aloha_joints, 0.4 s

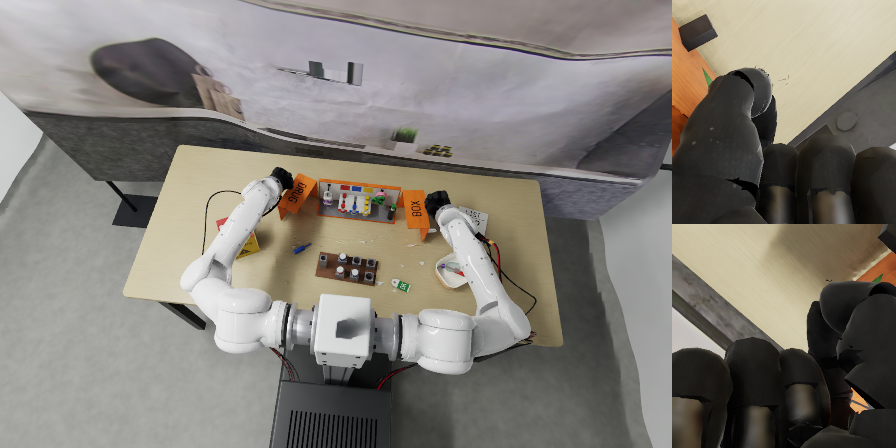R joints -67 -42 56 -86 -67 -10 18, 545 -296 118, 0 0 -100, -100 -5 0, 0, tips -23 -159 178, -12 -157 174, -25 -129 97, -21 -133 86, 2 -125 79. L joints 58 -51 -54 -79 71 -14 -29, 581 270 118, 0 0 -100, 100 -6 0, 0, tips -14 146 193, -7 145 184, -20 121 109, -9 124 99, -1 122 84. Camera -181 10 1372, 46 3 -89, 10 -100 1
[1.016, -0.897, -0.937, -1.373, 1.236, -0.250, -0.504, 0.00, -0.014, 0.146, 0.193, -0.007, 0.145, 0.184, -0.020, 0.121, 0.109, -0.009, 0.124, 0.099, -0.001, 0.122, 0.084, -1.175, -0.733, 0.985, -1.498, -1.169, -0.179, 0.314, 0.00, -0.023, -0.159, 0.178, -0.012, -0.157, 0.174, -0.025, -0.129, 0.097, -0.021, -0.133, 0.086, 0.002, -0.125, 0.079]

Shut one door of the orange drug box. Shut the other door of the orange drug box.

[1.161, -0.785, -0.939, -1.615, 1.206, -0.255, -0.493, 0.00, -0.014, 0.146, 0.193, -0.007, 0.145, 0.184, -0.020, 0.121, 0.109, -0.009, 0.124, 0.099, 0.000, 0.122, 0.084, -1.297, -0.658, 0.980, -1.692, -1.164, -0.170, 0.294, 0.00, -0.023, -0.159, 0.178, -0.013, -0.157, 0.174, -0.025, -0.129, 0.097, -0.021, -0.133, 0.086, 0.002, -0.125, 0.079]
